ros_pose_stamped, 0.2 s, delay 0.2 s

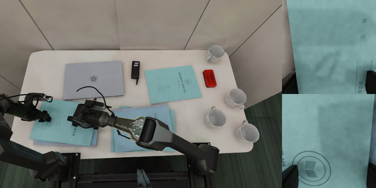R 186 213 27, 5 16 -99, -15 -97 -17, 66. L 219 439 21, -1 -18 -98, -15 -97 18, 68. Camera -8 1 864, 38 -6 -92, -4 -100 5
right_pose: {position: {x: 0.1858, y: 0.2131, z: 0.0273}, orientation: {x: -0.993, y: 0.076, z: -0.021, w: 0.084}}
right_gripper: {position: 0.0664}
left_pose: {position: {x: 0.2191, y: 0.4387, z: 0.0210}, orientation: {x: 0.993, y: -0.074, z: 0.000, w: 0.093}}
left_gripper: {position: 0.0676}

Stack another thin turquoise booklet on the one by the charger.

right_pose: {position: {x: 0.1854, y: 0.2238, z: 0.0302}, orientation: {x: -0.991, y: 0.072, z: -0.023, w: 0.107}}
left_pose: {position: {x: 0.2144, y: 0.4244, z: 0.0240}, orientation: {x: 0.991, y: -0.075, z: -0.012, w: 0.110}}
left_gripper: {position: 0.0674}
